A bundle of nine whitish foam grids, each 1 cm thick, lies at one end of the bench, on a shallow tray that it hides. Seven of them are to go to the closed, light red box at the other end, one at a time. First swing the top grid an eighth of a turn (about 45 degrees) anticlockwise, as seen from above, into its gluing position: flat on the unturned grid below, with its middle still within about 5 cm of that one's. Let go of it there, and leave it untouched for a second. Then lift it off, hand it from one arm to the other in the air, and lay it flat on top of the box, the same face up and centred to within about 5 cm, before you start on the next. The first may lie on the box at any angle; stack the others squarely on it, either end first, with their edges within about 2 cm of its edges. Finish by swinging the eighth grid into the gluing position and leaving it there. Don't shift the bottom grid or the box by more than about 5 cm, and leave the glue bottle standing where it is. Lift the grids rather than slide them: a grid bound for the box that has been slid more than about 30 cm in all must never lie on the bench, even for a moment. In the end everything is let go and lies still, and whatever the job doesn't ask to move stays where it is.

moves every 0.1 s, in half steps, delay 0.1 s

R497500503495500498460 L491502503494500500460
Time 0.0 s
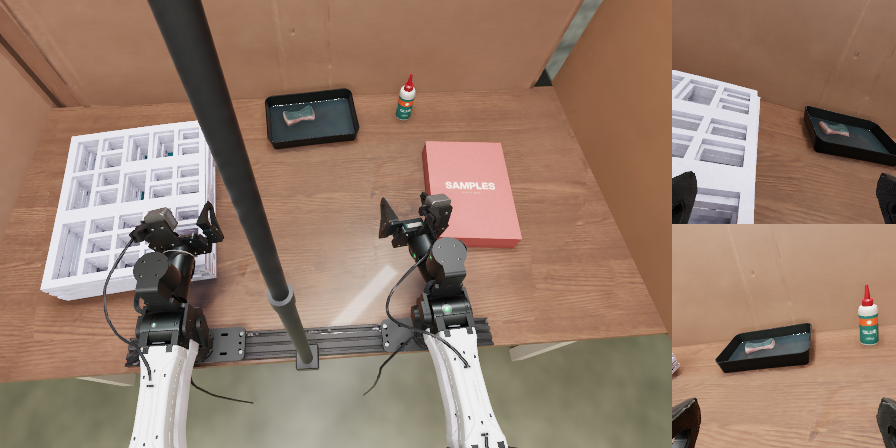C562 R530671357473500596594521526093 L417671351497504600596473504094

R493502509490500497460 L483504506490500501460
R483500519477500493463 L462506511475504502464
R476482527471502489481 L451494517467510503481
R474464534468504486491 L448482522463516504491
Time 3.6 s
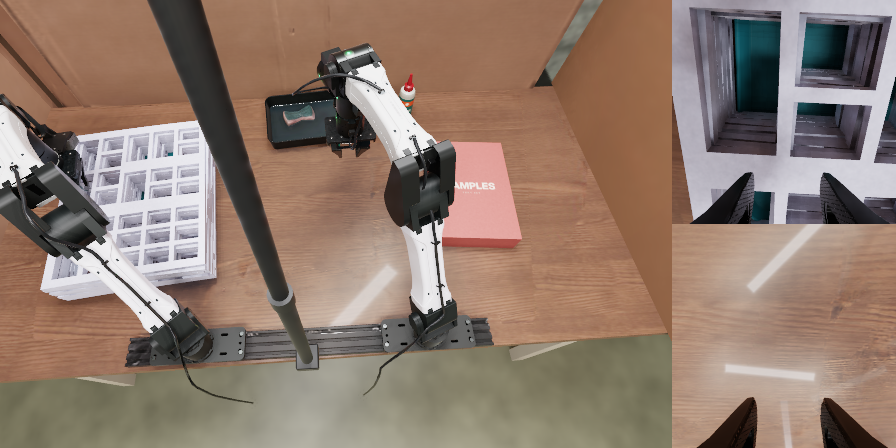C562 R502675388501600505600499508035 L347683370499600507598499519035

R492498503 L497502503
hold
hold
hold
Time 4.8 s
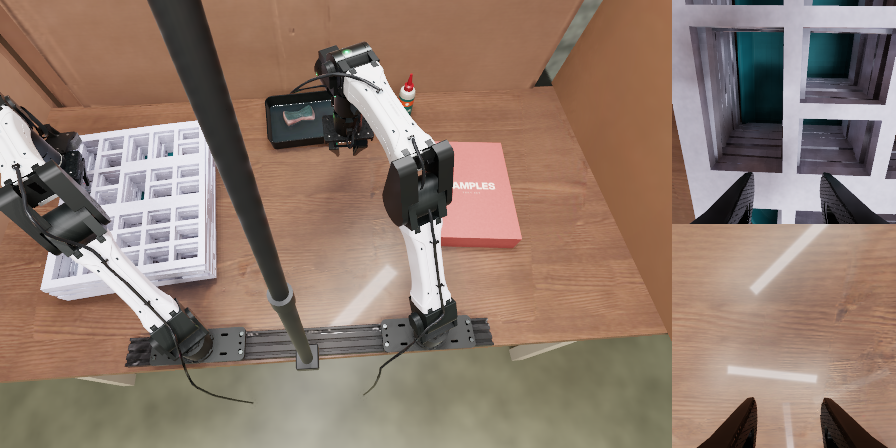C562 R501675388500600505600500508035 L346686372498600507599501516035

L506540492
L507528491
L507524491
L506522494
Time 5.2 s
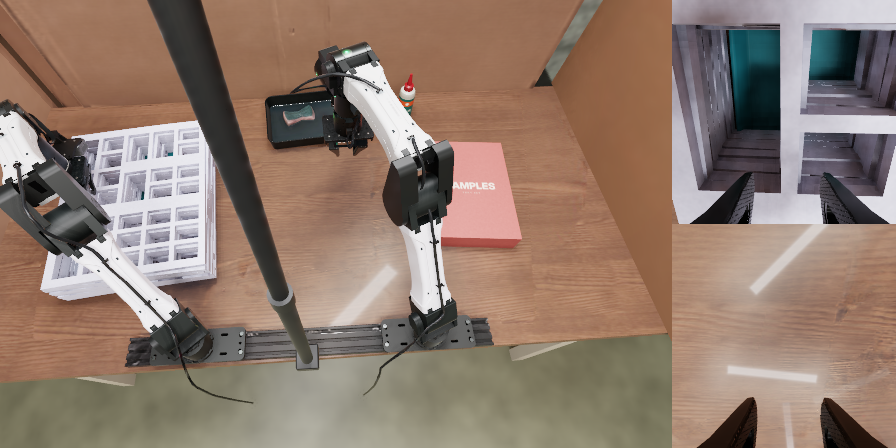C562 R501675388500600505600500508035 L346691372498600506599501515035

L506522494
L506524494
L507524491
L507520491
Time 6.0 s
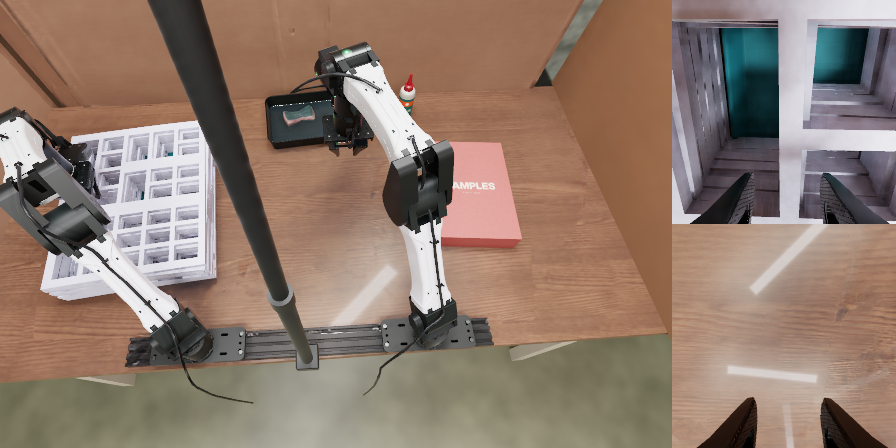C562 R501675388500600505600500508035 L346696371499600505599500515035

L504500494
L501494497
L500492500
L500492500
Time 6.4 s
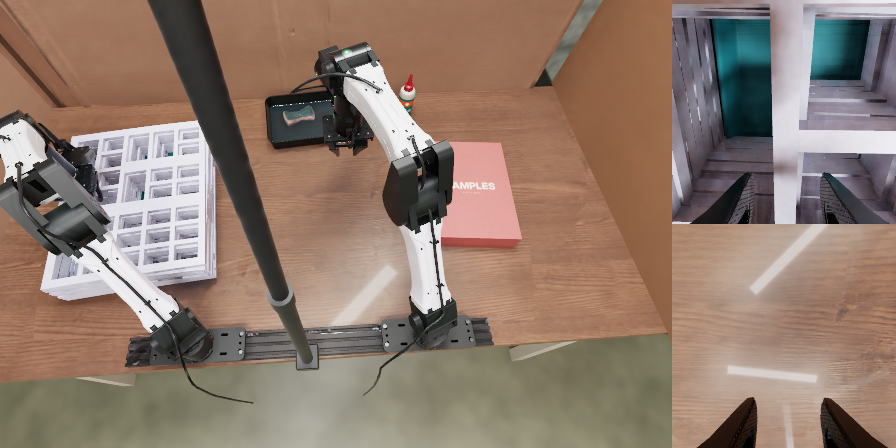C562 R501675388500600505600500508035 L347697371500600504599499515035

L500490500
L500490500
L500490500
L500494500
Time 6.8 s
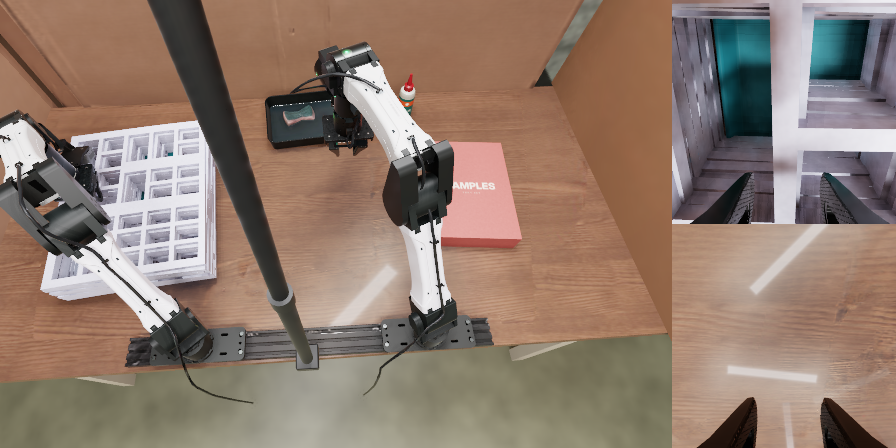C562 R501675388500600505600500508035 L347696371499600505599500515035

hold
hold
hold
L500502500500500500465
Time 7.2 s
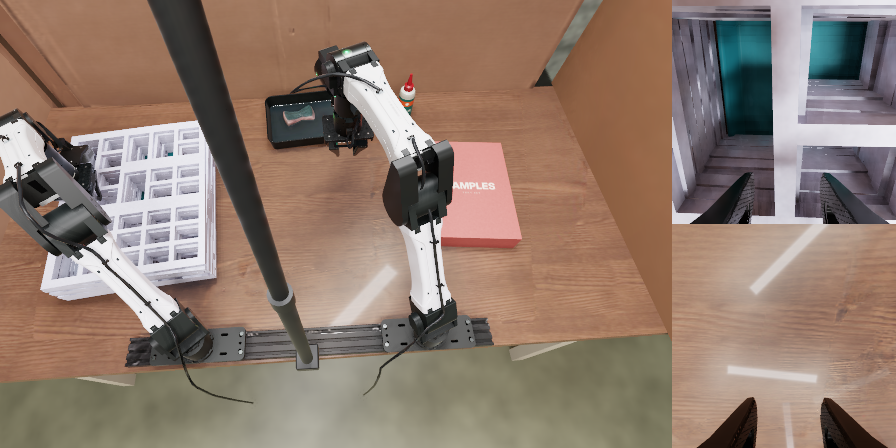C562 R501675388500600505600500508035 L347696371499600505599500515035

L500502500500500500465
L500500500499500498490
L500500500499500498493
L500500500502500499493
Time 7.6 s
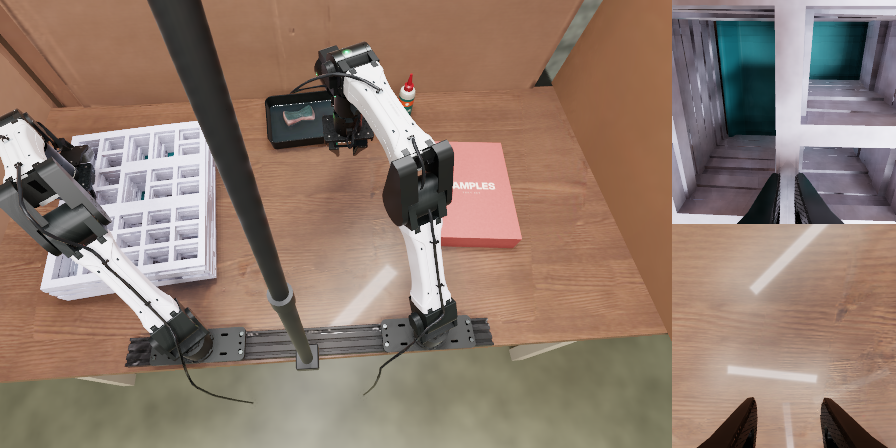C562 R501675388500600505600500508035 L347696371499600505599500515009

L499500503502500499493
L500488500
L500476500
L496468499501494502493
L494462500503490503493
L495470491503474503493
L497474480503458503493
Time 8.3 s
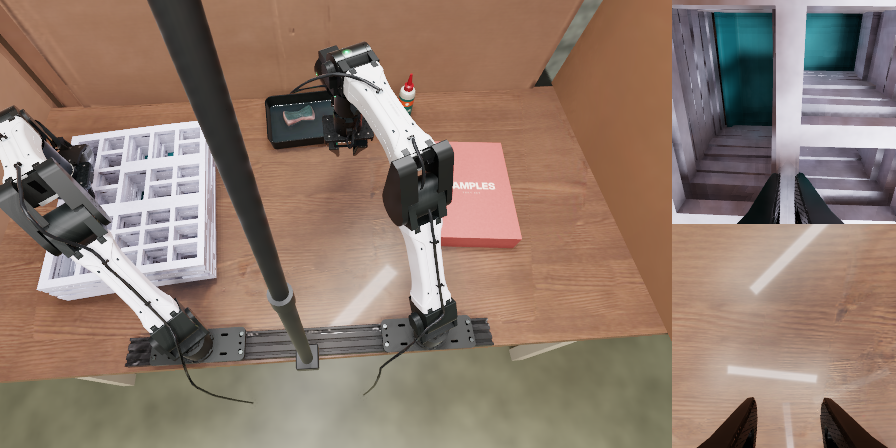C562 R501675388500600505600500508035 L348693370500600504599500517009

L504478469503448503493
L510486461503442501493
L509494459503438501493
L509496459500436500493
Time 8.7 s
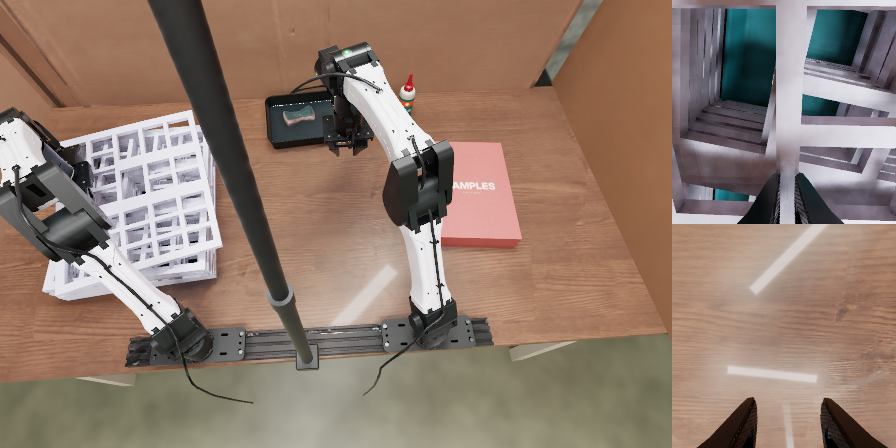C562 R501675388500600505600500508035 L350691366498600505593500535009

L512496460500436500493
L514496461501436502493
L515500463501436502493
L514504468501440502493
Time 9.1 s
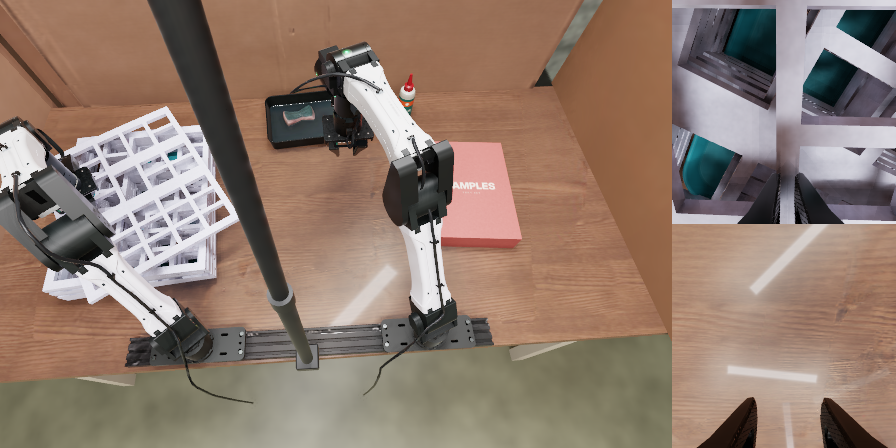C562 R501675388500600505600500508035 L354691360497600504580500560009

L509506476500450500493
L506510481500462500493
L502512487501472502493
L502514489501476502493
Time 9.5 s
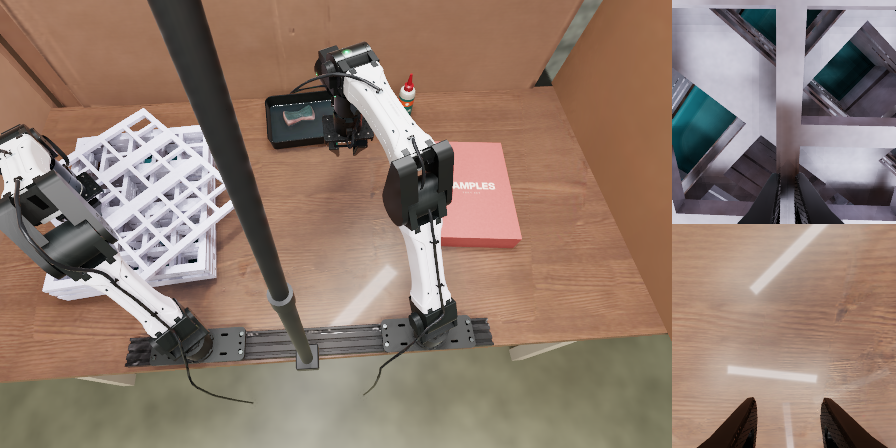C562 R501675388500600505600500508035 L356693356496600503565500576009

L499510492501482502493
L498510494500486500493
L496510495501490502493
L496510495501492502493
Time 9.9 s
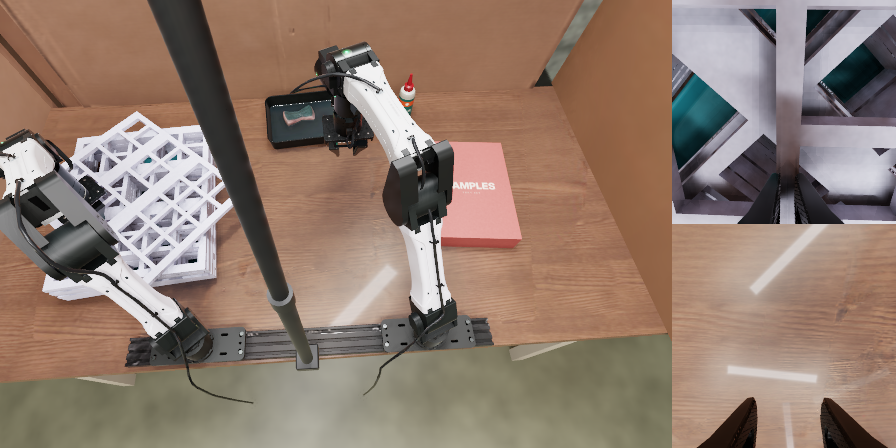C562 R501675388500600505600500508035 L356694356496600503562501579009

L498506494500494500493
L498502494500494500533
L496502495500494500533
L496502495500494500520
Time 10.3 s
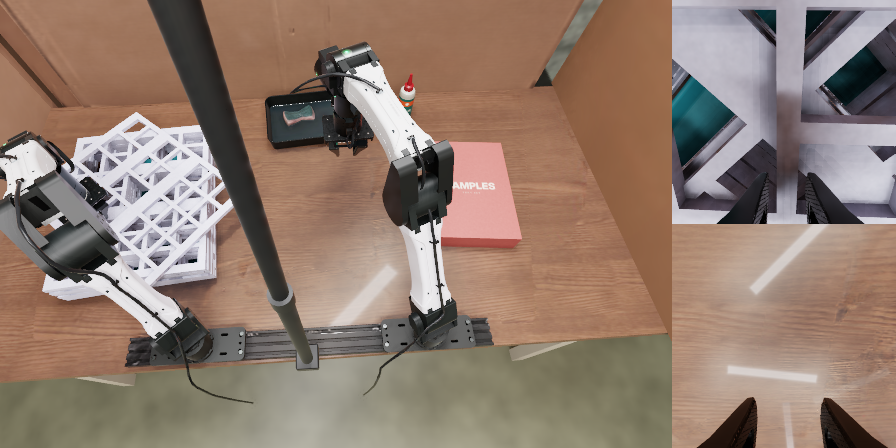C562 R501675388500600505600500508035 L356695356496600503561500579040

L497500497500494500500
L497500497
L497500497
L497500497
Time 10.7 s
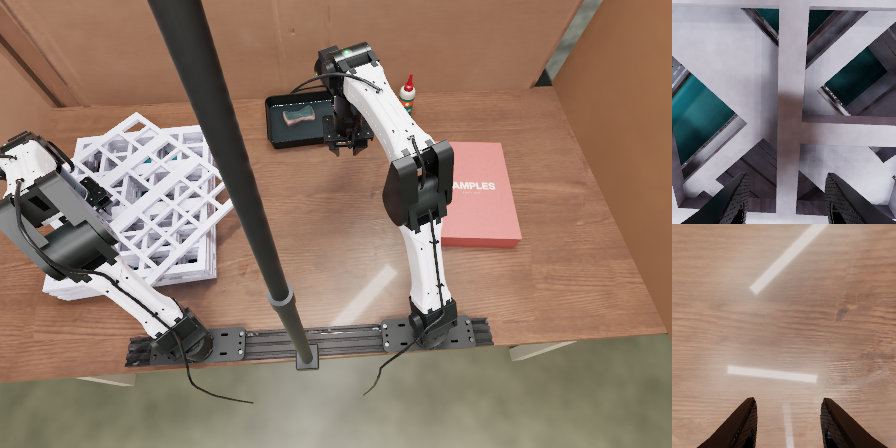C562 R501675388500600505600500508035 L356695356496600503560500580040

hold
hold
hold
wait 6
L500498500500500500460
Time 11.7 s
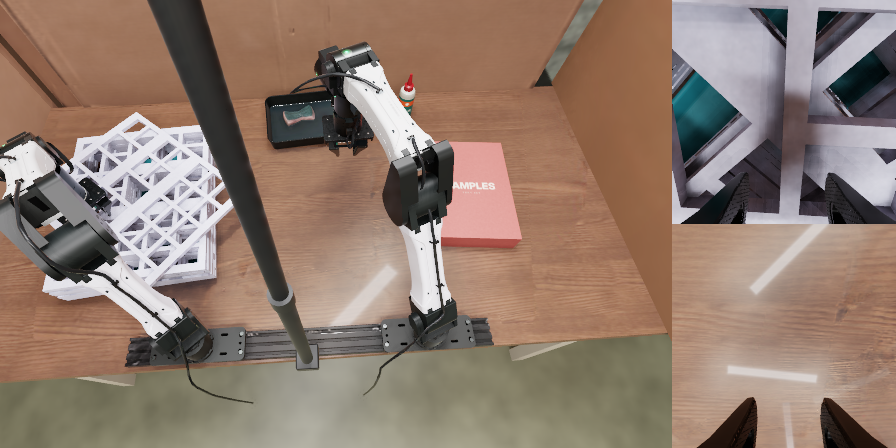C562 R501675388500600505600500508035 L356695355496600503559500581040

L500498500500500500460
L500498500500500500487
L500500500500500500493
L500500500500500500493
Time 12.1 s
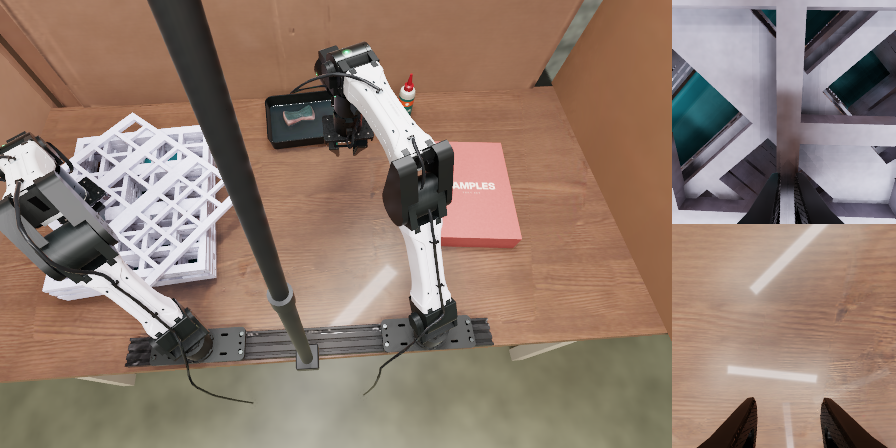C562 R501675388500600505600500508035 L356695355496600503559500581009

L500500500500500500493
L500486500
L500472500
L508460506501502502493
L513452513503506503493
L534456526506512504493
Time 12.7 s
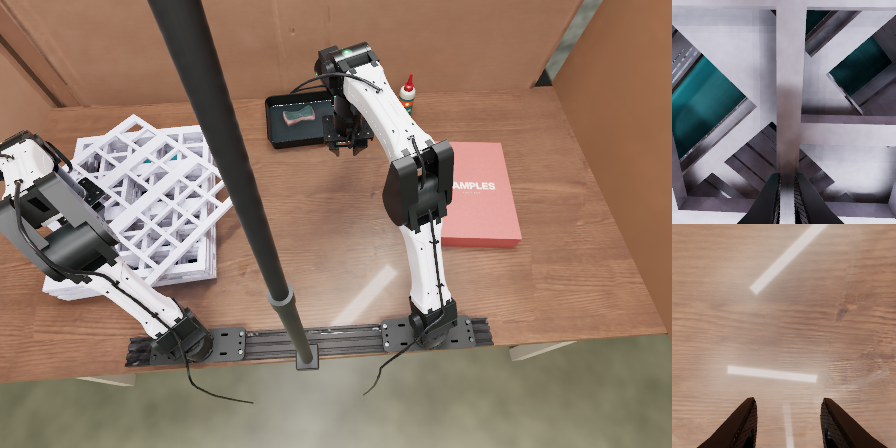C562 R501675388500600505600500508035 L358693353497600501559501581009

L557460535506518504493
L578472543505524502493
L585484538503524501493
L588498529499522498493
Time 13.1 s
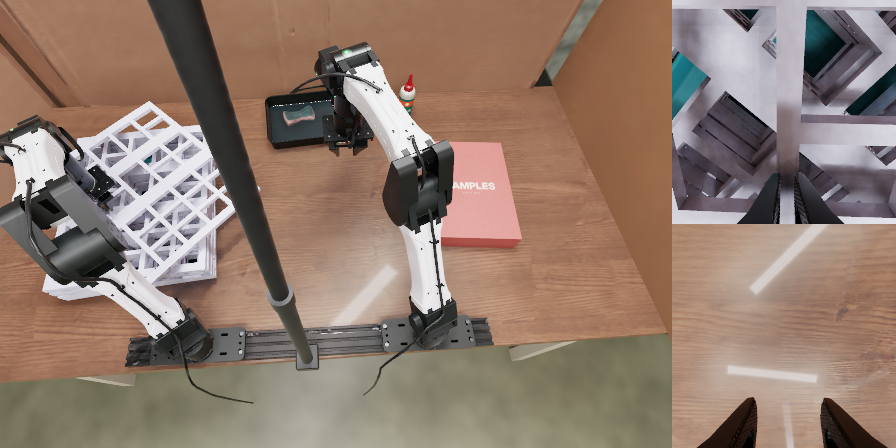C562 R501675388500600505600500508035 L368687359494600505568500573009

L589502524497520499493
L589502524497520499493
L587498525497520499493
L587498525499520498493
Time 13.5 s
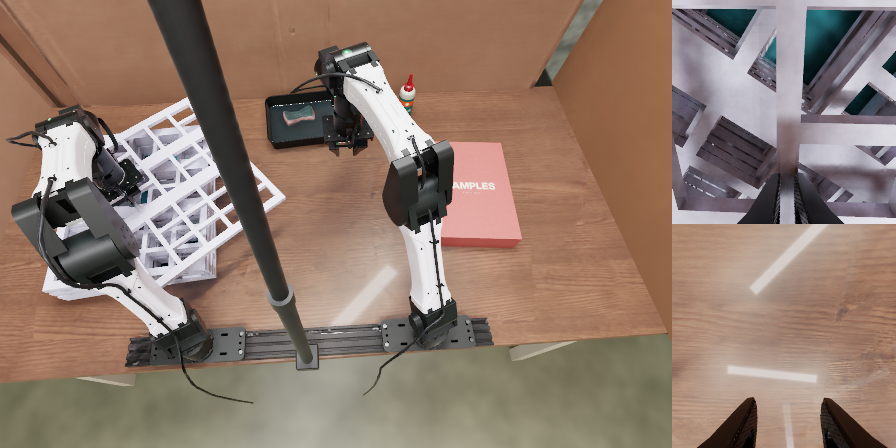C562 R501675388500600505600500508035 L382687364495600505577501564009

L586500523499520498493
L588500522497520499493
L588500522497520499493
L587500525498520501493
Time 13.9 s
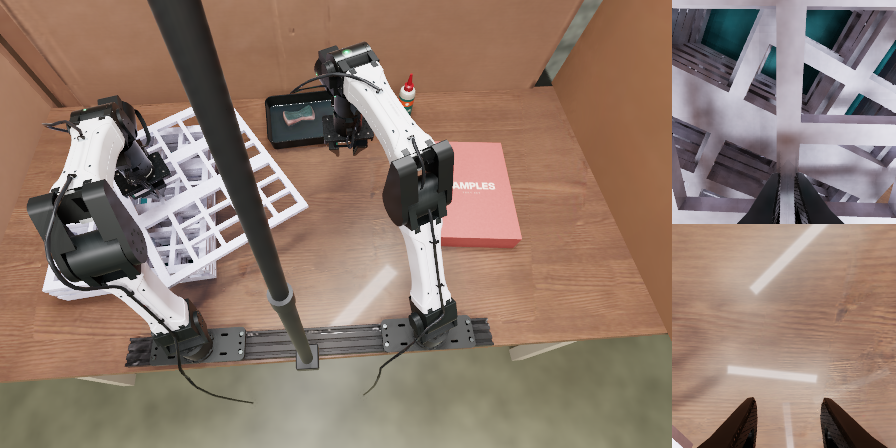C562 R501675388500600505600500508035 L394686368496600505583500555009

L586498523498520501493
L587498525498520501493
L586496528499520498493
L583496533500520500493
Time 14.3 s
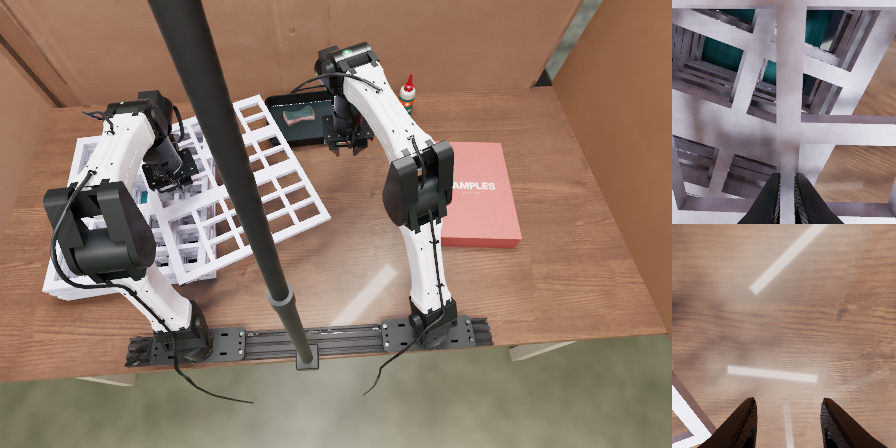C562 R501675388500600505600500508035 L410686371497600505590501543009

L585498538500520500493
L587504538497520499493
L586506536496520499493
L586504536497520499493
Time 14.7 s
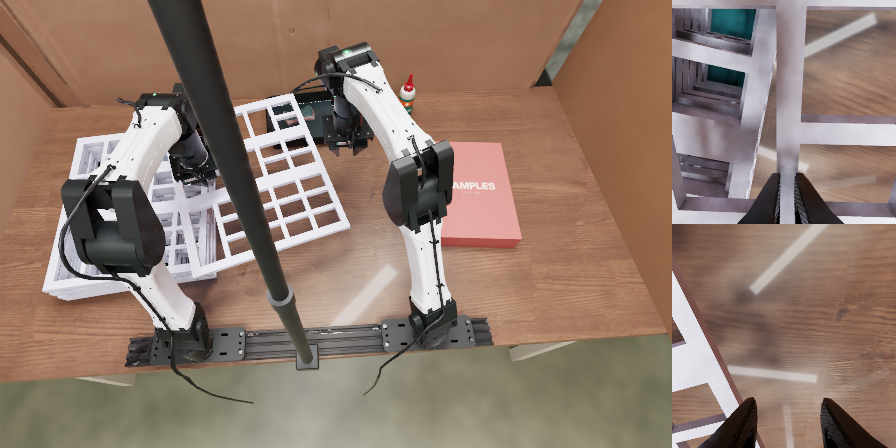C562 R501675388500600505600500508035 L422685375497600507594500533009

L589504537498522501493
L588504535498522501493
L581506531498520501493
L562508525498514501493
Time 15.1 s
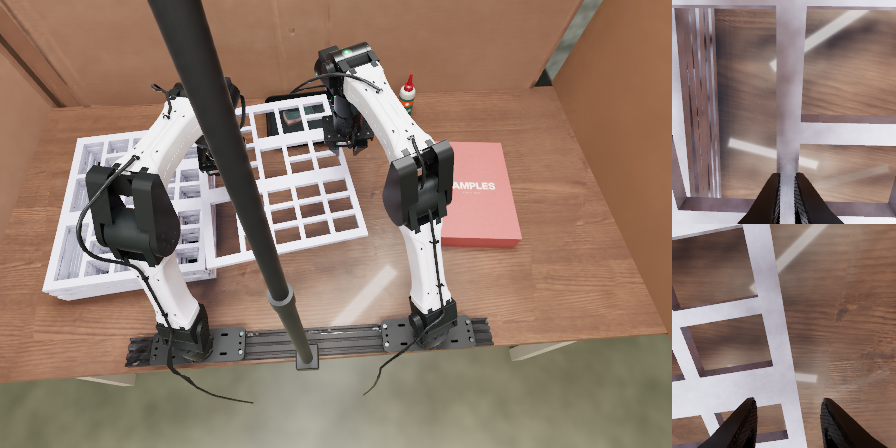C562 R501675388500600505600500508035 L435685380498600507598500521009

L550508523498512501493
L545508520498510501493
L544510519496510501493
L541510515496510501493
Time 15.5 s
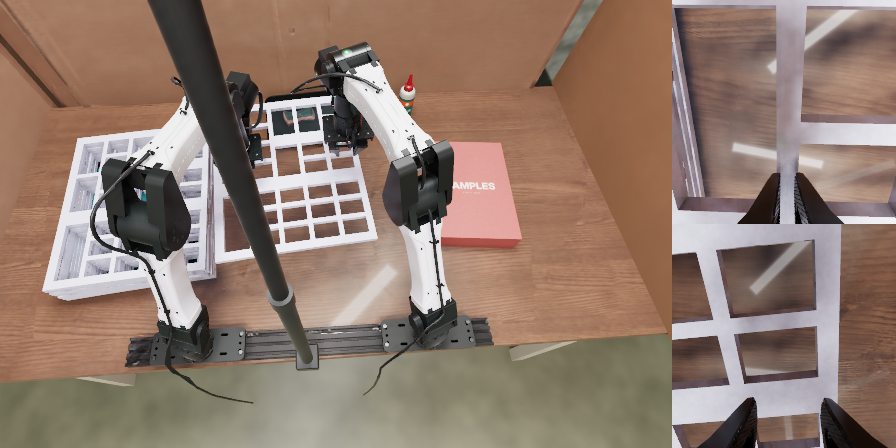C562 R501675388500600505600500508035 L443685383499600507599500514009

L537510515498508501493
L532510514498508501493
L531508515498506501493
L531510515496506501493
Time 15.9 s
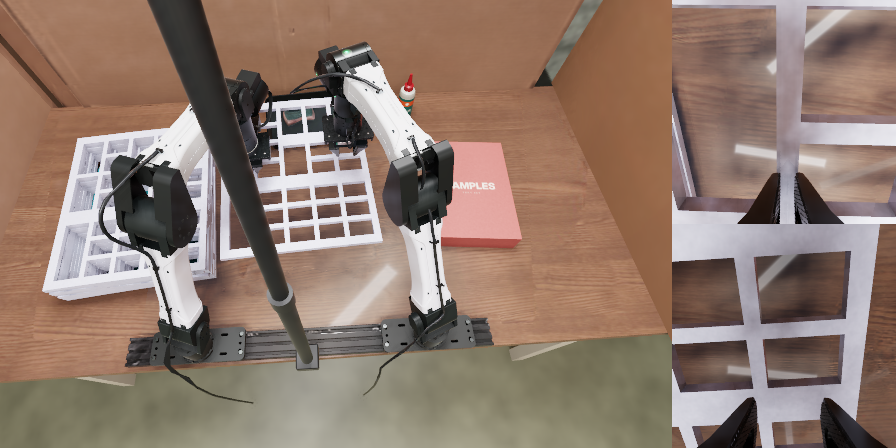C562 R501675388500600505600500508035 L446685384499600507599500511009

L532510512496508501493
L527512512496506501493
L522510509
L517510507
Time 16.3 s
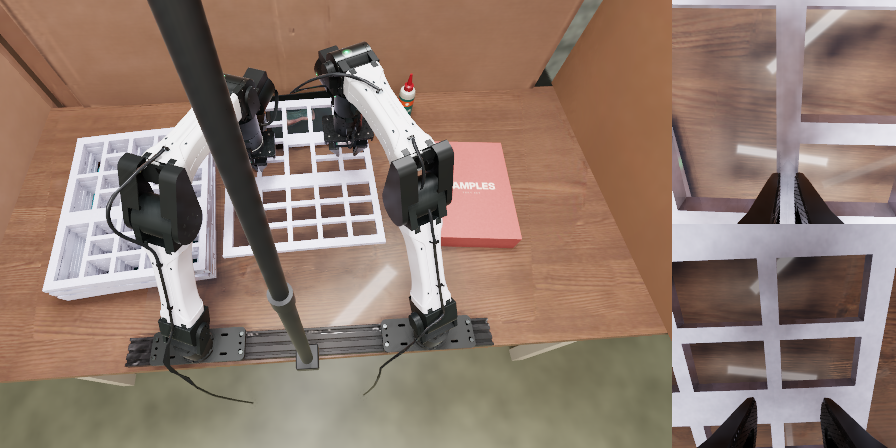C562 R501675388500600505600500508035 L449685385499600507600500509009

L515510506
L515512506
L515512506
L512510504
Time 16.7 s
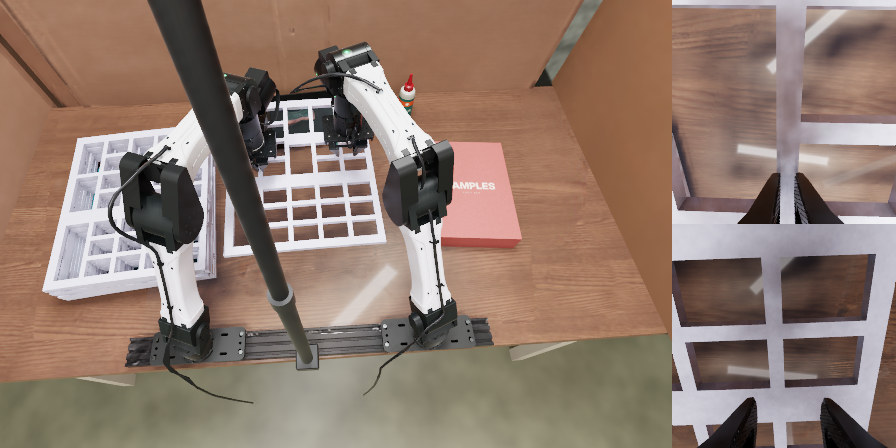C562 R501675388500600505600500508035 L450685385499600506600501509009

L508506504
L503500503
hold
hold
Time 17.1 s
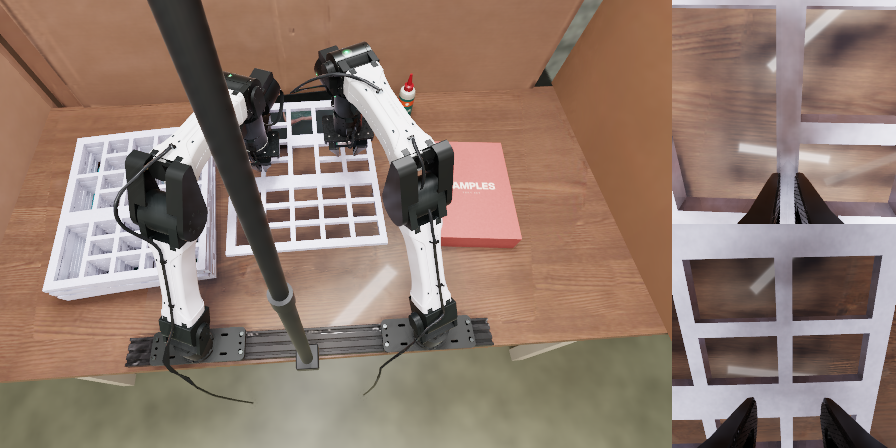C562 R501675388500600505600500508035 L451686386499600506600501508009

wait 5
R499516504
R499532509
R501532504
R504536499
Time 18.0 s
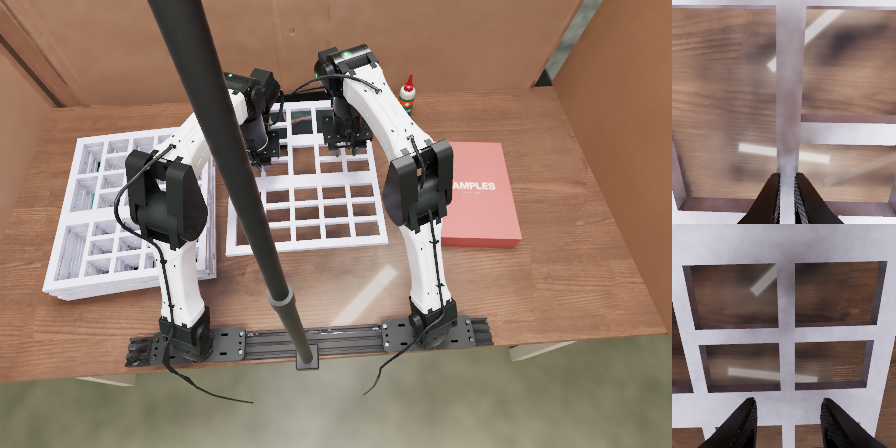C562 R501678389500600505600500508035 L451686386499600506600501508009

R504534499
R505534496
R504520494
R504512494
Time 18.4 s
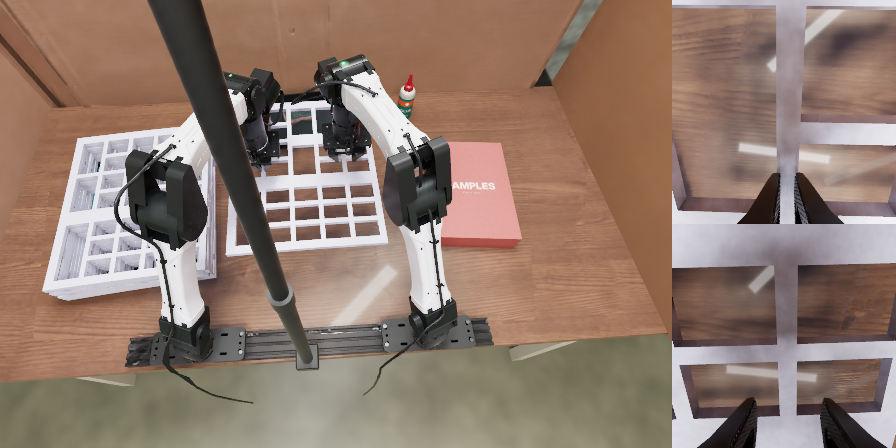C562 R501683389501600504600499508035 L451686386499600506600501508009

R503510497
R505510496
R505510496
R505508496
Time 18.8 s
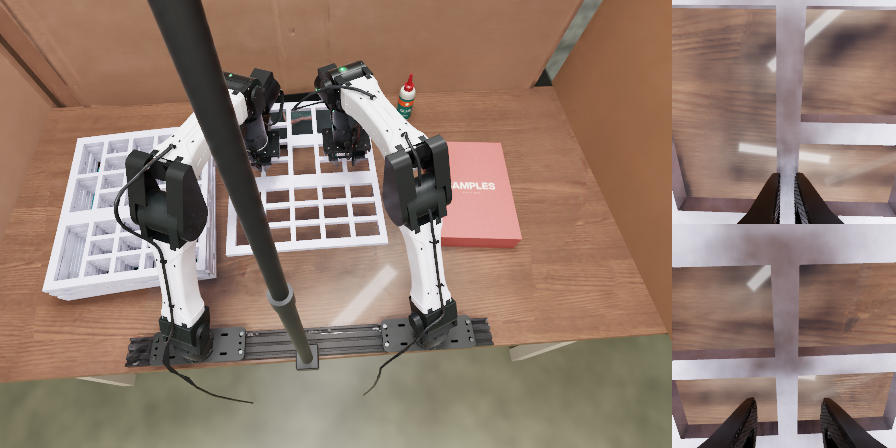C562 R501687389501600503600499508035 L451686386499600506600501508009

R505500496
R505494496
R503488497
R503486497
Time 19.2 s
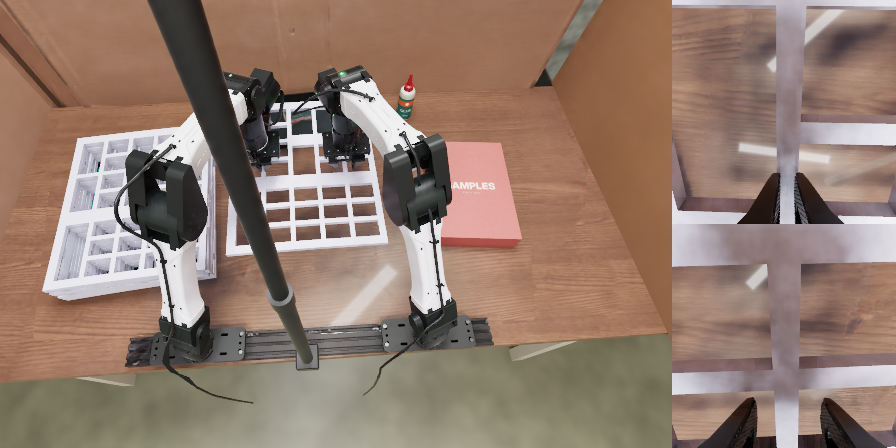C562 R501689389501600502600498508035 L451686386499600506600501508009

R503486497
R503486497
R504486499
R502488499
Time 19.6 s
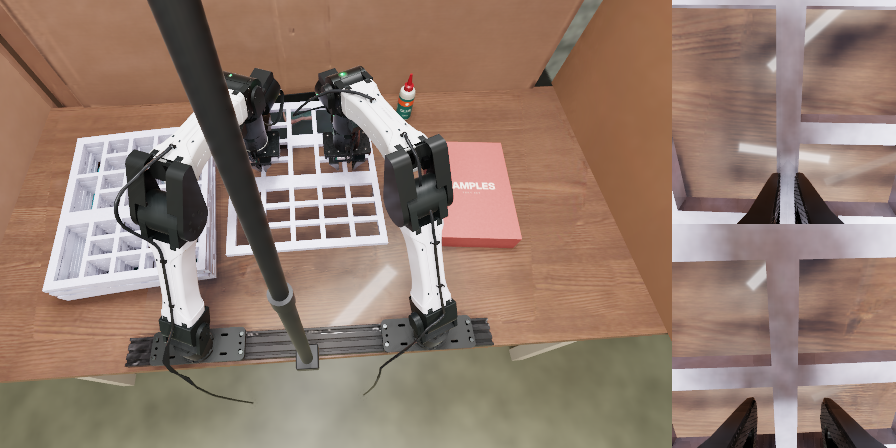C562 R501688389501600503600499508035 L451686386499600506600501508009

R502494499
hold
hold
hold
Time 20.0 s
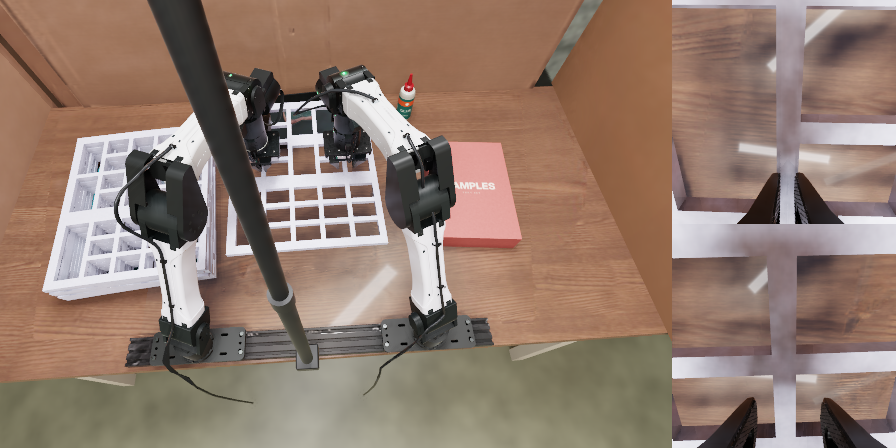C562 R501687388500600504600499508035 L451686386499600506600501508009

hold
R503502501500498500466
R501502502500498500466
R503500501499498498489
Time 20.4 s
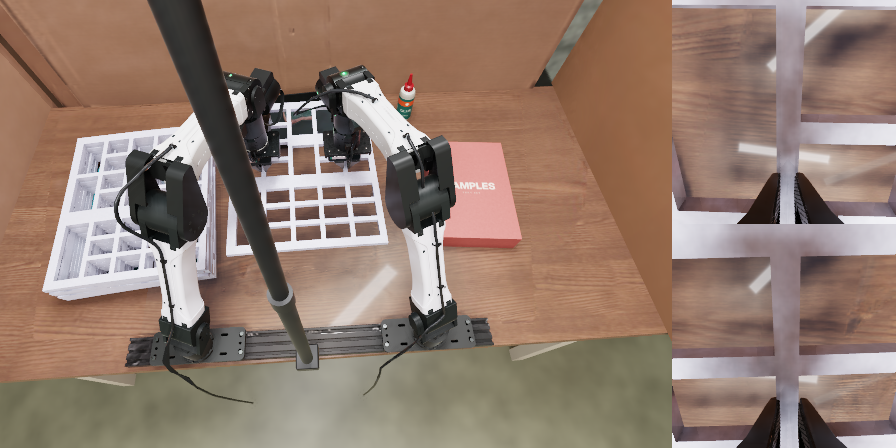C562 R500687388499600504600500508009 L451686386499600506600501508009

R503500501501498497492
R503500501501500497492
R503500501499500498492
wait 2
L500500500502500499527
L500500500502500499527
L499500498500500500518
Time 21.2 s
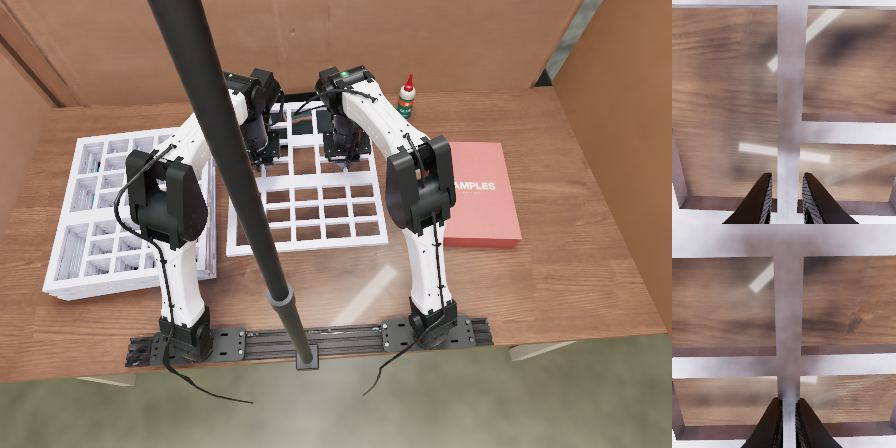C562 R501687389500600505600500509009 L451686386499600505600501508026

hold
R497500503
R497500503
L499484498
L499468498
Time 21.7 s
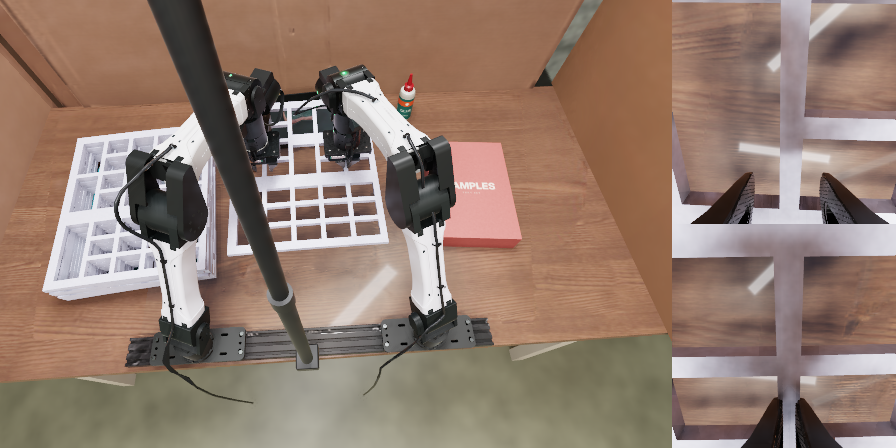C562 R501687389500600505600499509009 L451686386499600505600501508035

L501452502
R497504499 L503448508
R508504499 L493464505
R518504498 L484480503
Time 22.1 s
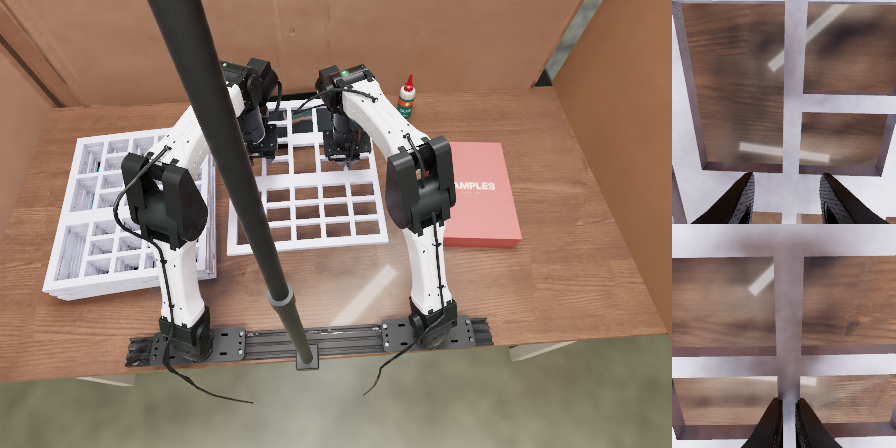C562 R501686389500600506600499509009 L451679385499600506600501508035

R545506495 L456494496
R573508490498502501492 L433494496
R589504488 L411494488
R592492490503500503492 L408488485502500499500
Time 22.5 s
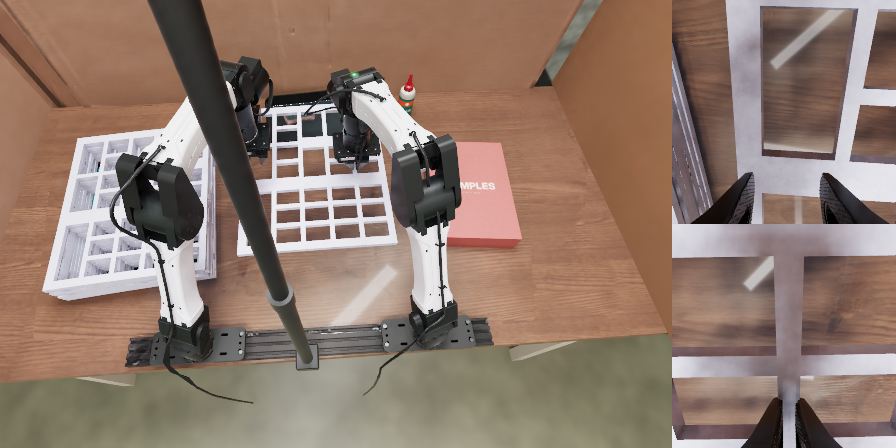C562 R508690389502600503600498507009 L444679385498600504600502509035

R587490489505498502492 L412486484
R585496488 L414488483
R582504486503498503492 L413492481501506497500
R582506486 L415496481501506497500
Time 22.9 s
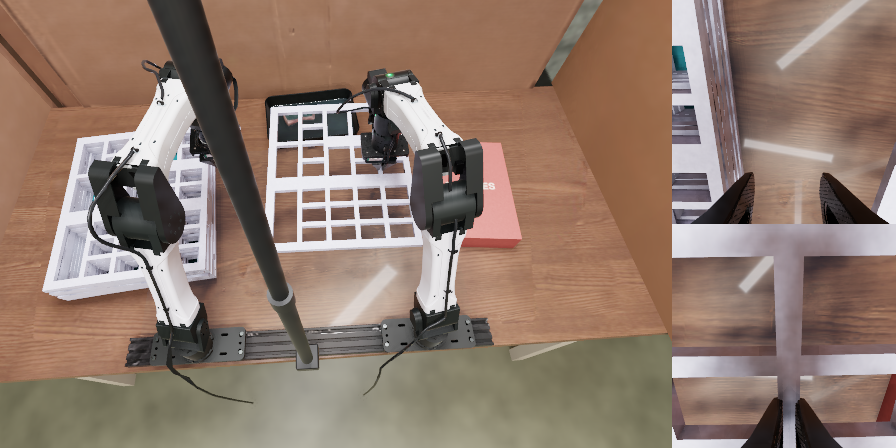C562 R524690389502600504600498504009 L429678383497600505599502512035

R584506486 L418498482501506497500
R581506485501496504492 L419500481503506497500
R581508485 L419502481503506497500
R580510485503496503492 L419504479502506495500
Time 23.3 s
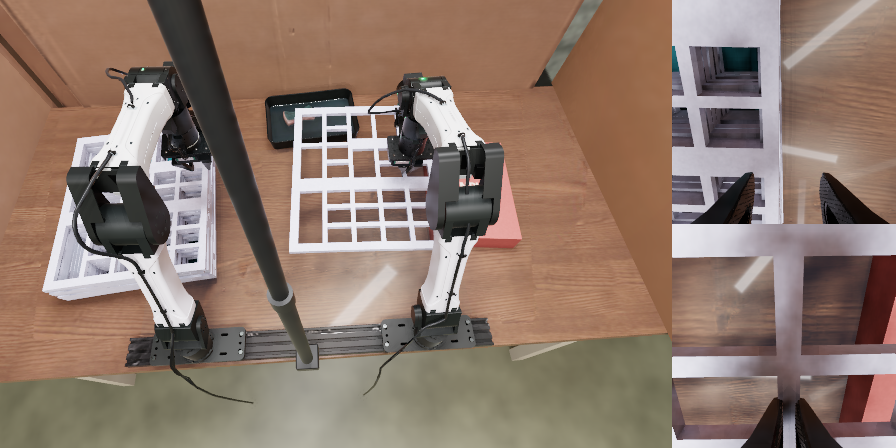C562 R539692388501600503600499502009 L414679381496600504599503513035

R580510485 L421506481502506495500
R578510486503496503492 L421508481502506495500
R549504487503496503492 L452502485502508495500
R549506487503496503492 L452504485502508495500
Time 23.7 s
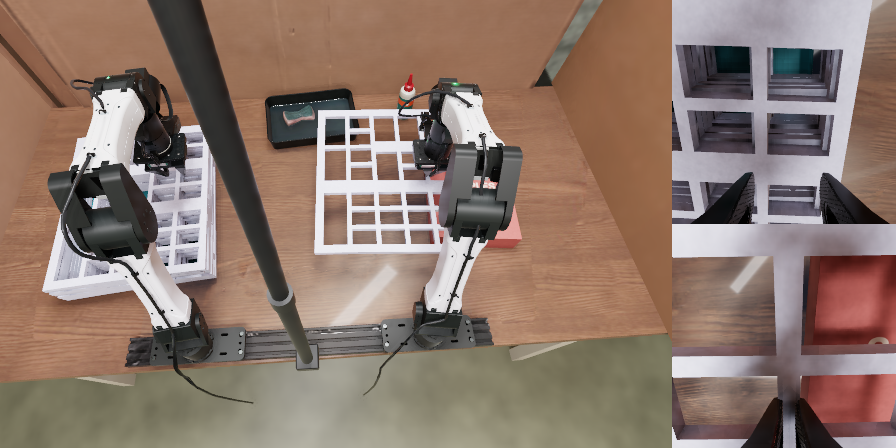C562 R555695387501600503600499500009 L399681379496600504599503515035

R557510487 L444510485502508495500
R573514485 L428514482501504496500
R581518485501498502492 L421518481
R578522486 L423524484499506496500
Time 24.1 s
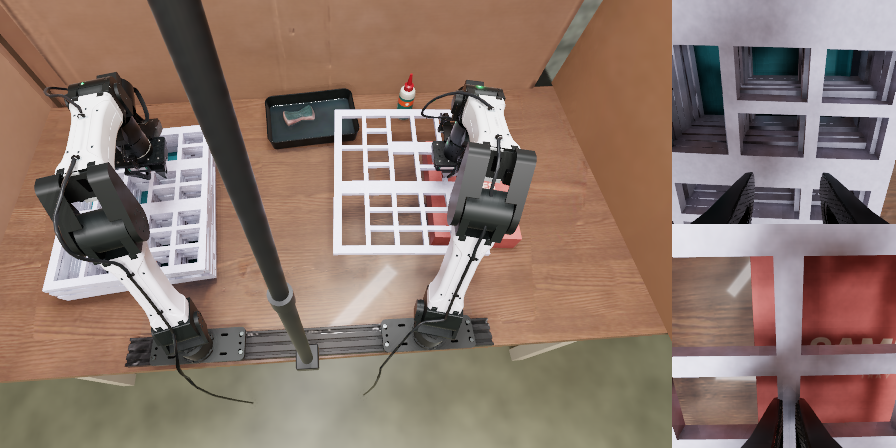C562 R565695386501600505600499499009 L389682377496600506599503515035

R576528487499496504492 L421530487498506494500
R577530490498496505492 L420532489498506494500
R578528494 L419526492502506495500
R578520500501496504492 L419516498505506496500
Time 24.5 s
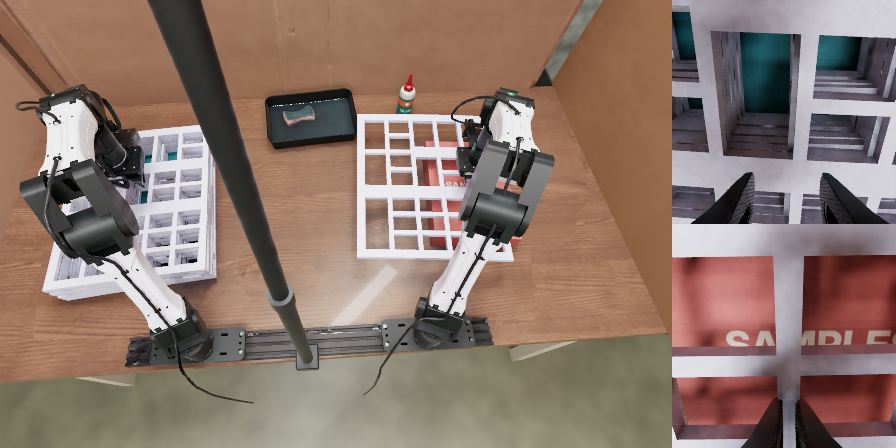C562 R581699384501600503600499497009 L374687373497600503599503516035

R579516502 L417512499505506496500
R577514503503498503492 L420512500505506496500
R570514499 L427512498502506495500
R550512498 L446508497502506495500
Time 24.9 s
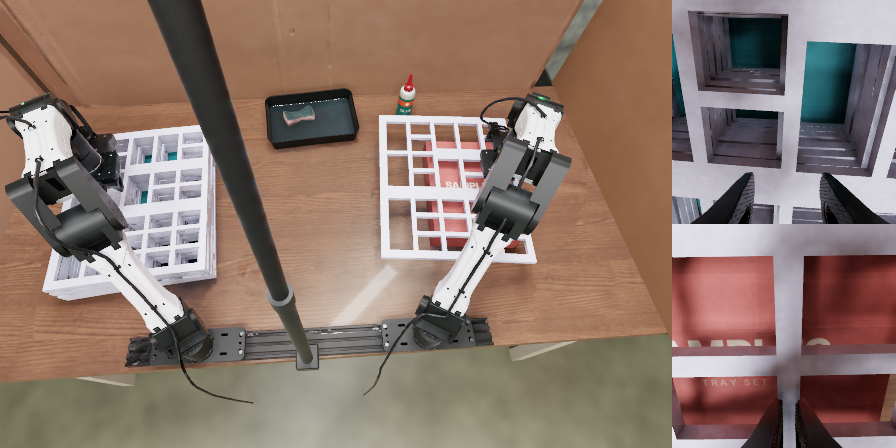C562 R595700384501600505600499495009 L360689373496600504599503516035

R540508499501496504492 L455506499504506494500
R532508500499496504492 L464504500504506494500
R530508500 L466504499502504495500
R525510498 L470504500502504495500
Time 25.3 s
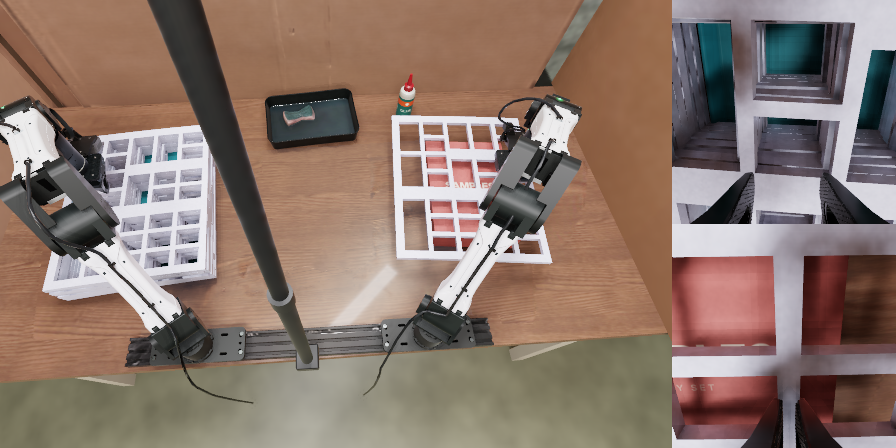C562 R601700384502600505600498496009 L354689372496600505599503515035

R520510497 L475504500502502495500
R516508499 L478504499502502495500
R510508499 L485504499502502495500
R508508499 L485504499502502495500
